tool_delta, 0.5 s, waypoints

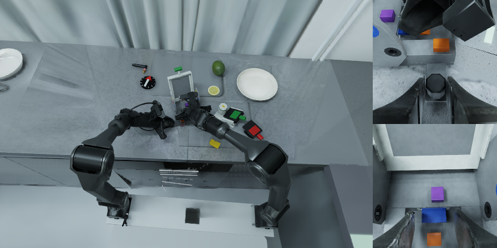R 18 831 512, -24 72 65, 94 0 35, 38. L -61 844 454, 72 64 28, 35 1 -93, 18. Camera 873, 1 88 47, 100 -1 0

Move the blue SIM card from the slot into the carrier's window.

R491500510499499499501 L498500500500499500482
